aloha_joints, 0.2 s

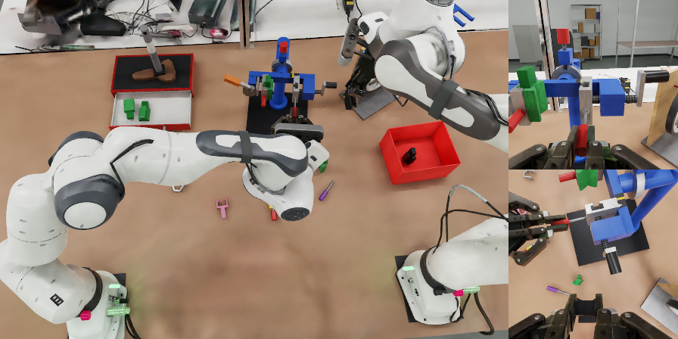R joints 23 -18 3 -122 12 115 -47, 441 -262 411, 11 24 -96, 94 -35 2, 25. L joints -41 35 -39 -99 107 106 -120, 436 -122 313, 96 -13 -26, -14 -99 0, 14. Camera -164 24 1267, 41 -2 -91, -6 -100 -1
[-0.708, 0.605, -0.687, -1.727, 1.869, 1.850, -2.100, 0.16, 0.395, -0.317, 0.046, -2.127, 0.211, 2.000, -0.826, 0.28]

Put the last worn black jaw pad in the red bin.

[-0.708, 0.605, -0.687, -1.727, 1.869, 1.850, -2.100, 0.00, 0.375, -0.356, 0.025, -2.197, 0.191, 2.008, -0.856, 0.00]
